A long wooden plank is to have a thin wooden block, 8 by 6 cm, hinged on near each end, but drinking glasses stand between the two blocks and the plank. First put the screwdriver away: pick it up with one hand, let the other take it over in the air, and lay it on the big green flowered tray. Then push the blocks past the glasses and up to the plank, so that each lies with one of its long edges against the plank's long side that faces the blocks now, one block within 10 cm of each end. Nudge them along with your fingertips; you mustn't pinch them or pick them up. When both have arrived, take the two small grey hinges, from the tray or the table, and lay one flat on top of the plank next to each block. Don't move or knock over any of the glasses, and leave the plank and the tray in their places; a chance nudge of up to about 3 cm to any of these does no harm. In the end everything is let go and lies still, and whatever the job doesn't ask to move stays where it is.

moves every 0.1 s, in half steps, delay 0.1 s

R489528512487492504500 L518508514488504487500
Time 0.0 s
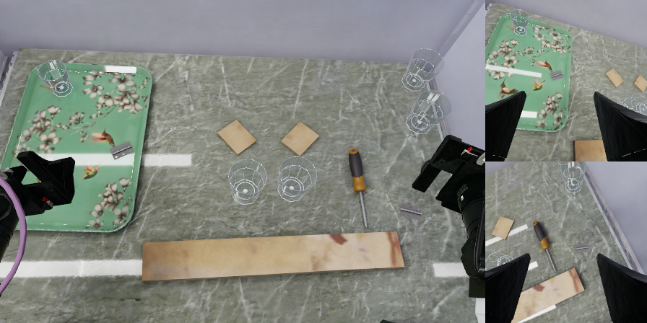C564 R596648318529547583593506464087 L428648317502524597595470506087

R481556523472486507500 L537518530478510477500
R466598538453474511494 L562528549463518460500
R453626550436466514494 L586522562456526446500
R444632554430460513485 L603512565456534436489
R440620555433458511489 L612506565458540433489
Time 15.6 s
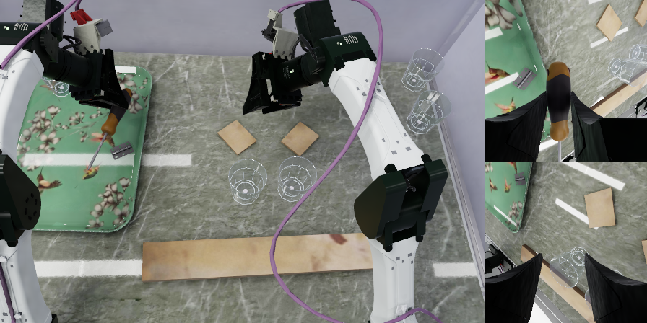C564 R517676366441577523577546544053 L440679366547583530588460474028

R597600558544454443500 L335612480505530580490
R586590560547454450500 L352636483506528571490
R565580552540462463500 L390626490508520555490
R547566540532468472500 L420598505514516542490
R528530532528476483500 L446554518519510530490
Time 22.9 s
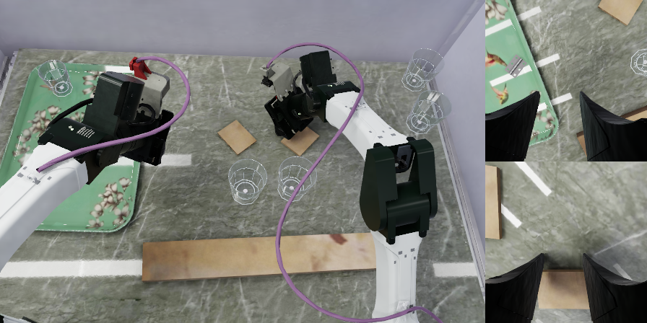C564 R535714379457582537566500575049 L463678344522576561594500466050

R504510493
R504510493
R504508493
R504510493
R508506491
R511502488
R516502483
R520502480
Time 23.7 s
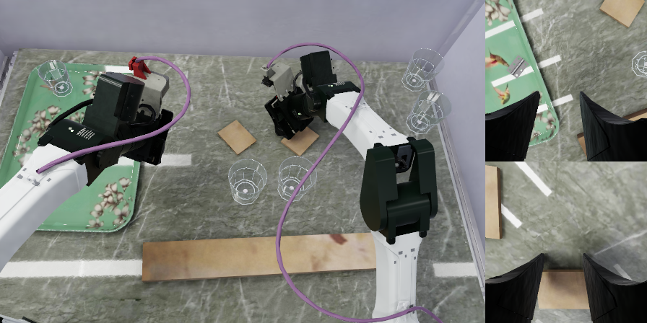C564 R535714379457582538566500575049 L463678344522576562594500467050

R528502473
R535502466495502497500
R542502461493504495500
R545502458491504494500
R543502458491504492500
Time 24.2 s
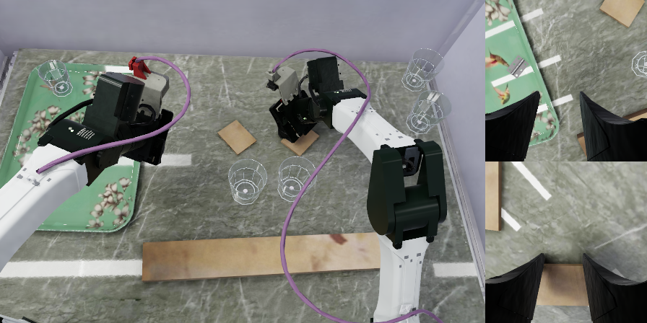C564 R538714376454580539565500576049 L463678344522576562594500467050

R541502457491504492500
R543502458489504492500
R543502458489504492500
R543502458489504492500
R543502456489504492500
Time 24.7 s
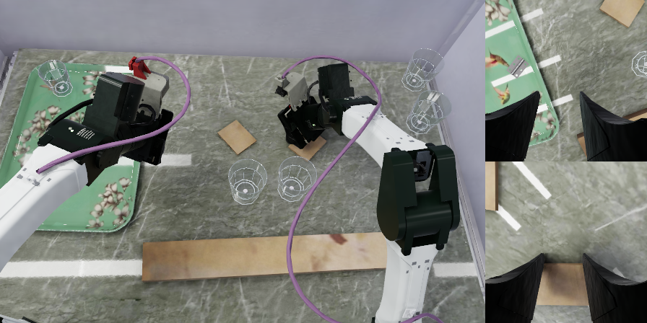C564 R542714373454579540565500576049 L463678344522576562594500467050

R543502456489504492500
R543502456489504492500
R543502456489504492500
R544502454489504494500
R543502456489504494500
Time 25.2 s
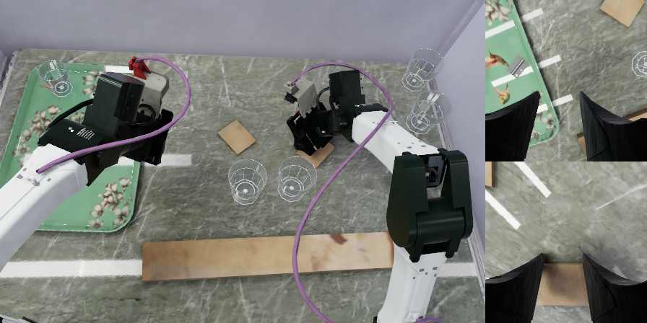C564 R547714369454579540565500576049 L463678344522576562594500467050

R541502455489504492500
R541502455489504492500
R540502453489504492500
R542502453489504492500
R541502455489504492500
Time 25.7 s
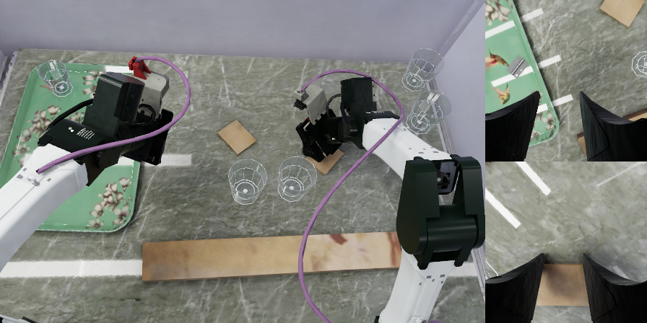C564 R552714365454579540565500576049 L463678344522576562594500467050

R541502455489504494500
R541502455489504494500
R541502455489506494500
R541502455489510492500
R541502455489516492500
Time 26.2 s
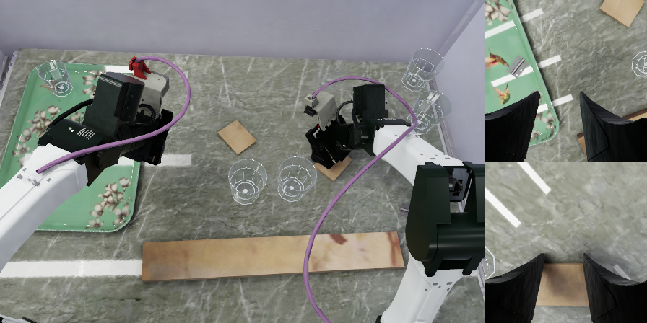C564 R557714361454579540565500576049 L463678344522576562594500467050

R543502458489524492500
R545502460489528494500
R544500462489532494500
R544500462489532494500
R544500462489534494500
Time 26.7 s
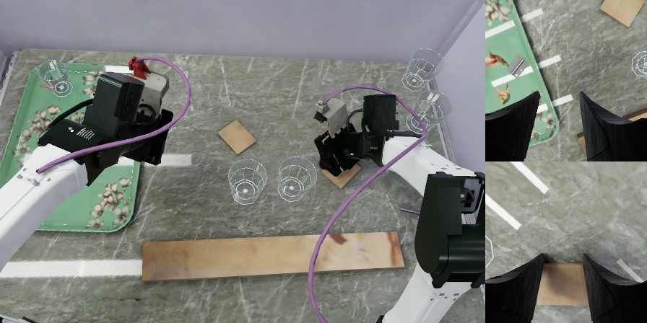C564 R562714357458579544572500570049 L463678344522576562594500467050

R544500462489536494500
R542500461489536496500
R543500459489536496500
R541500459489536496500
R539500459489536496500
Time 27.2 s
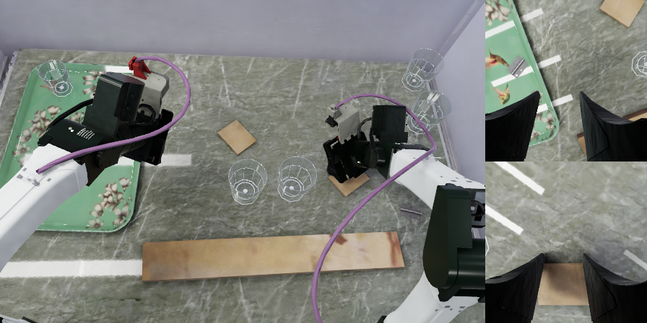C564 R567714352465580550582500558049 L463678344522576562594500467050

R537500458489538496500
R537500456489538496500
R537500456491538496500
R536500454491536496500
R533500456490536498500
